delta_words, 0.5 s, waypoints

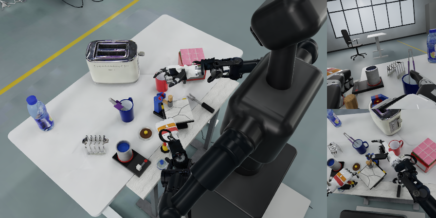R -7 922 834, -72 -9 -69, -69 18 70, 88, tips -15 79 203, -18 189 212, -23 117 143, -43 121 142, -62 127 142. L 39 1052 659, 20 88 43, -35 -34 87, 31, tips 1 120 183, 6 177 185, 14 135 130, 34 139 128, 53 146 128. Camera 1135, 0 81 59, 100 0 0

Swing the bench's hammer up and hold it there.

R right 0 tipaway 0 open 2t500500500i500499500 L left 8 away 21 tipaway 0 open 7t500500500l500500500
